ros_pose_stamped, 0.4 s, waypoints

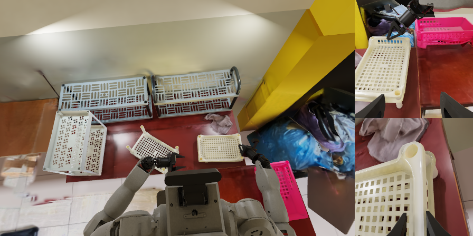R 400 -410 84, 72 30 -62, -6 -87 -49, 18. L 293 4 262, -1 -95 -31, -100 1 0, 55. Camera 80 45 1431, 39 -2 -92, -8 -100 -1
right_pose: {position: {x: 0.4000, y: -0.4099, z: 0.0841}, orientation: {x: -0.891, y: 0.127, z: -0.375, w: 0.221}}
right_gripper: {position: 0.0182}
left_pose: {position: {x: 0.2926, y: 0.0036, z: 0.2616}, orientation: {x: 0.570, y: -0.575, z: 0.414, w: 0.416}}
left_gripper: {position: 0.0548}

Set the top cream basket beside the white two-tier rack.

right_pose: {position: {x: 0.3992, y: -0.4129, z: 0.0834}, orientation: {x: -0.891, y: 0.127, z: -0.376, w: 0.222}}
right_gripper: {position: 0.0000}
left_pose: {position: {x: 0.2926, y: 0.0033, z: 0.2619}, orientation: {x: 0.570, y: -0.574, z: 0.414, w: 0.416}}
left_gripper: {position: 0.0499}
